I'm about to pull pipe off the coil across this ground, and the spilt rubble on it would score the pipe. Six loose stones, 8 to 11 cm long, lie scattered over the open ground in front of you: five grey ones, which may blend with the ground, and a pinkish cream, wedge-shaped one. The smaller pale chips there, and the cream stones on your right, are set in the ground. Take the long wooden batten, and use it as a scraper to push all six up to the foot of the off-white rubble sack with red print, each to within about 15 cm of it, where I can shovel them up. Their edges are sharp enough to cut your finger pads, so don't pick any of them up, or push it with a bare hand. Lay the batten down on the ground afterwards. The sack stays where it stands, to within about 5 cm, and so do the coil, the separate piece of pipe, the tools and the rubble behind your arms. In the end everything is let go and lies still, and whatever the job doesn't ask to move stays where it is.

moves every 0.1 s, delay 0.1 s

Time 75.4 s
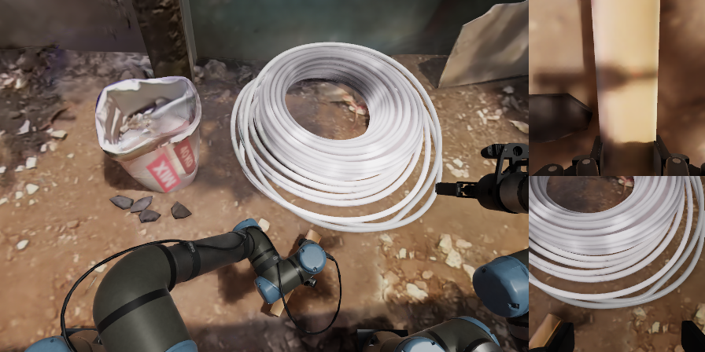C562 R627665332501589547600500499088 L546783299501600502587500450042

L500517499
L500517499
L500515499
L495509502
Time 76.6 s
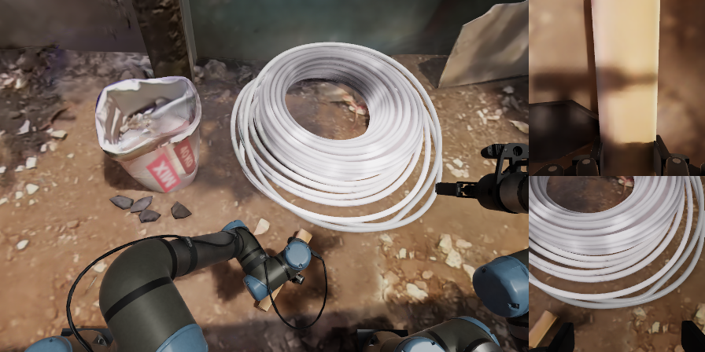C562 R627665332501589547600500499088 L537792303501600502585501447042

L487498510500502499490
L487498509500502500490
L487499509500503500490
L486498510
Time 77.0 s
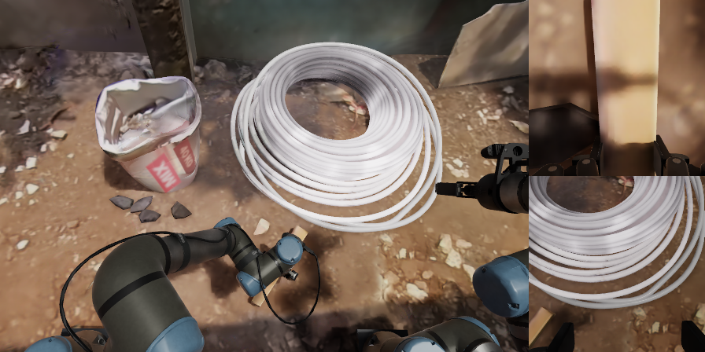C562 R627665332501589547600500499088 L532792307501600502584500445042

L486498510501502500490
L486498510
L487499509501502500490
L487499510
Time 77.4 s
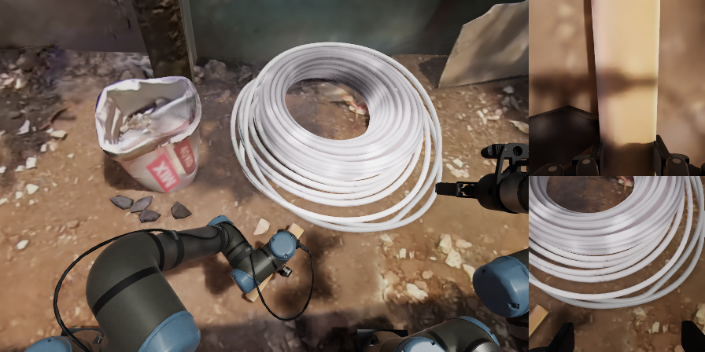C562 R627665332501589547600500499088 L527792310501600502582501443042

L487498511500502500490
L487498511500502499490
L486498511
L487499510500502500490
